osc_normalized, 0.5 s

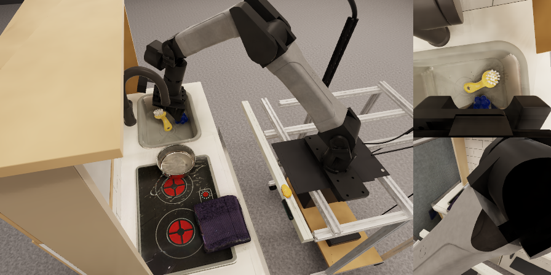R 356 -330 28, 28 -1 -96, -13 -99 -3, 43. Camera 396 298 612, -14 -65 -75, -98 21 0

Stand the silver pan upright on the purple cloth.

[-0.211, -0.024, 0.435, -0.003, -0.014, 0.002, -0.16]
